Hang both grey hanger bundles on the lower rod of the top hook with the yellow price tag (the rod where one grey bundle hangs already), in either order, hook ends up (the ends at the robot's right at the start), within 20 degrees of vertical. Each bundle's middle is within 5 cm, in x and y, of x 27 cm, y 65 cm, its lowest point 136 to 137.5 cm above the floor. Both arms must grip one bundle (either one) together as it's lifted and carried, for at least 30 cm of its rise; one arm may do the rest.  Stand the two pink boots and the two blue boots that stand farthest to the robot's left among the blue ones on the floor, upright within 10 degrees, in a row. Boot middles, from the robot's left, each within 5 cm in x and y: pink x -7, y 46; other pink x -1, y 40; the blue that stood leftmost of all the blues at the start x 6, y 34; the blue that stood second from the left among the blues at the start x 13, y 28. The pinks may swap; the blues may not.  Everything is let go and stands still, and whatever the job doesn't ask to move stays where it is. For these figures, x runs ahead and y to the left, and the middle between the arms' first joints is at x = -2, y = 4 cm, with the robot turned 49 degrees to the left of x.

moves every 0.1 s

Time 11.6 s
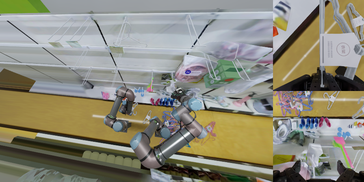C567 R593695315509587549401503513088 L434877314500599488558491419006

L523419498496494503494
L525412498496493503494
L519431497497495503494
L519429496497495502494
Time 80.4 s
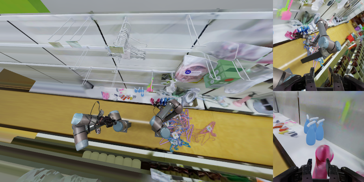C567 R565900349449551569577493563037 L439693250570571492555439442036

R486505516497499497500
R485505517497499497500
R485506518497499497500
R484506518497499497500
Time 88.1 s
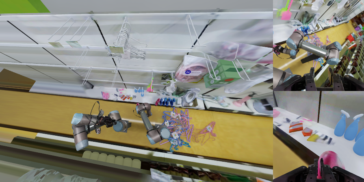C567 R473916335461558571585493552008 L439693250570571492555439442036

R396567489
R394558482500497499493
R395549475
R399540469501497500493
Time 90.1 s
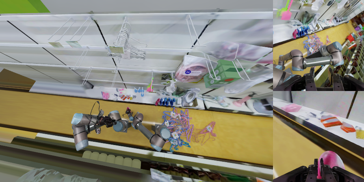C567 R419938319457557570582493556008 L439693250570571492555439442036

hold
hold
R500500501501500500536
R500502501501500499536
R500502501501500499536
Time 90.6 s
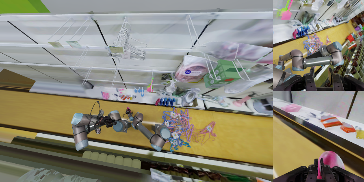C567 R419938319457557570582493556011 L439693250570571492555439442036

R501502500500500499536
R502484497505499503530
R503466494510499506516
R507463497510498507500
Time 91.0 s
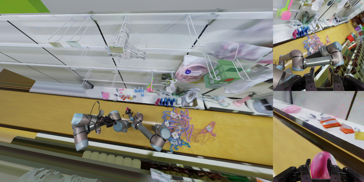C567 R419936318456554572582492556043 L439693250570571492555439442036

R509464501508499506500
R508475502505499504500
R507485503502499502500
R503491502
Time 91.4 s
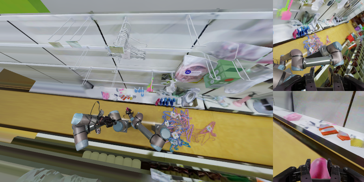C567 R421930319454549574582492557044 L439693250570571492555439442036

R501495501
R500497501
R500497501
R499498501
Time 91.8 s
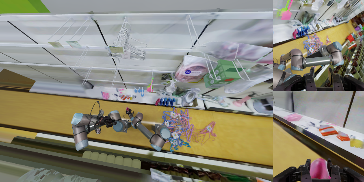C567 R422929319453548574582492557044 L439693250570571492555439442036

hold
hold
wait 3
R505501504500502500500
R520500517500505500500
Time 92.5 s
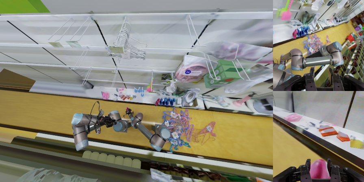C567 R422928319453548574582492557044 L439693250570571492555439442036

R545499536499510500500
R576498558498516501500
R608495576497523502500
R593495563498519502500
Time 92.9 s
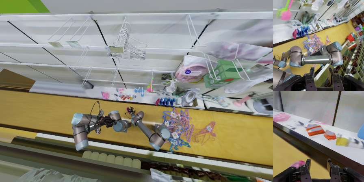C567 R437928331462549578588493547044 L439693250570571492555439442036

R617493569497524502500
R589494549498518502500
R619490555498524502500
R593492540498518502500
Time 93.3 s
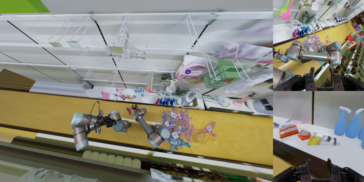C567 R462926346475550583595496531044 L439693250570571492555439442036

R627487545498525503500
R599490533498519502500
R634484533498526503500
R604487523498520502500
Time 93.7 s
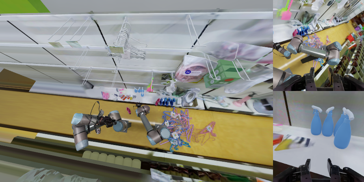C567 R489924356490551585599498513044 L439693250570571492555439442036

R636481520498527503500
R605484512499521503500
R634478506498527504500
R603482501499521503500
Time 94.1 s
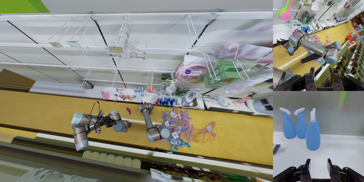C567 R518920360506553585600500493044 L439693250570571492555439442036

R629476493499527504500
R645469482499531504500
R619474482499526503500
R627469472499528504500
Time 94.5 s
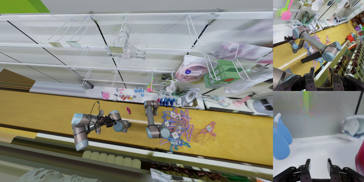C567 R549914358523554581596503471044 L439693250570571492555439442036

R624466463499529504500
R597473468499523503500
R595471463500523503500
R585472461500522503500
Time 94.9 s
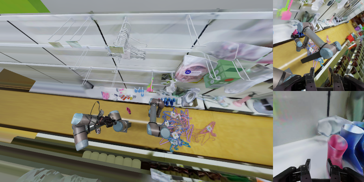C567 R575907350538555574587505451044 L439693250570571492555439442036

R576473462500520503500
R559478468500516503500
R539485478500511502500
R523491486500506501500
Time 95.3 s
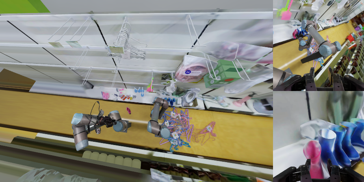C567 R590901343547556568579507440044 L439693250570571492555439442036

R512495493500503501500
R505497496
R502498498
hold
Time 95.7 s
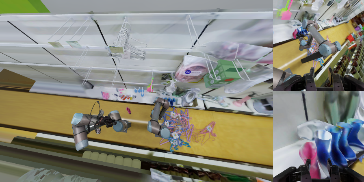C567 R592900342548557567578507438044 L439693250570571492555439442036

hold
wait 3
R502501506
R504502512500501500500
R506502517
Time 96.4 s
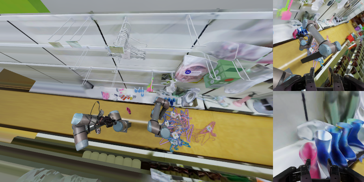C567 R592900342548557567578508438044 L439693250570571492555439442036

R507502521
R506502518
R507504518
R508506518500501500500
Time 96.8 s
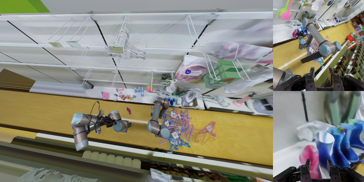C567 R594901347548557567578508437044 L439693250570571492555439442036

R509508519
R510509520
R510509521
R510509521499501500500
